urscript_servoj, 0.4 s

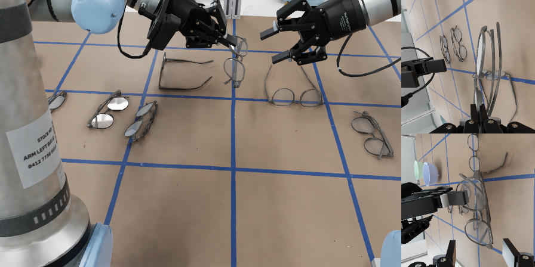R joints 84 -85 122 -119 -32 -7, 468 -59 211, 2 85 -52, -4 -52 -85, 55. L joints -89 -105 -117 -46 31 -170, 520 20 189, 4 -86 -51, 19 51 -84, 4. Camera -134 47 572, 69 4 -72, 6 -100 1
servoj([1.4628, -1.4876, 2.1267, -2.0829, -0.5545, -0.1307]) # right
rq_move(94) # right
servoj([-1.5507, -1.8413, -2.0354, -0.7957, 0.5451, -2.9677]) # left
rq_move(243) # left

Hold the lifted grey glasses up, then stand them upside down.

servoj([1.4889, -1.4131, 1.9037, -1.8474, -0.6806, -0.2066]) # right
rq_move(196) # right
servoj([-1.5708, -1.7845, -2.0605, -0.8065, 0.6209, -2.1097]) # left
rq_move(255) # left
